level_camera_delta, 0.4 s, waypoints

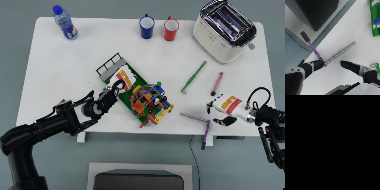R 274 862 174, -34 92 -18, -62 -8 78, 27, tips -8 107 204, -9 157 208, -16 119 145, -37 123 145, -55 128 144. L -83 888 333, -21 91 35, 75 -9 66, 51, tips -16 109 186, -13 186 187, 1 134 131, 21 141 129, 39 150 128. Camera 1023, 0 96 29, 100 0 0

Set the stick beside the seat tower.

R501576446492460472506i500500500m500500500 L398461456476486457507
